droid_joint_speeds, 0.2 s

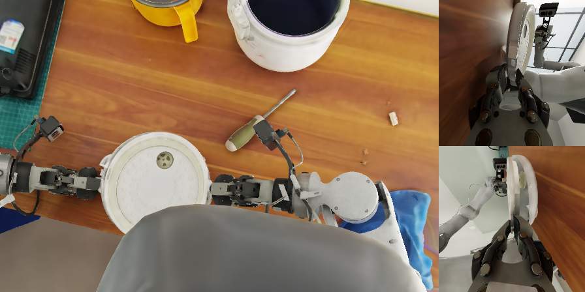R joints -82 -73 64 -89 -4 -1 70, 265 49 104, -10 94 -31, 4 -31 -95, 5. L joints 83 -43 -55 -54 -49 -50 -81, 230 275 53, 14 -97 -20, 3 -20 98, 15. Camera 177 20 1048, 17 4 -98, 22 -98 0

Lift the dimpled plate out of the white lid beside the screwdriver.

[-0.03, 0.06, 0.03, -0.54, 0.03, 0.51, 0.05, 1.00, 0.00, 0.00, 0.00, 0.00, 0.00, 0.00, 0.00, 1.00]
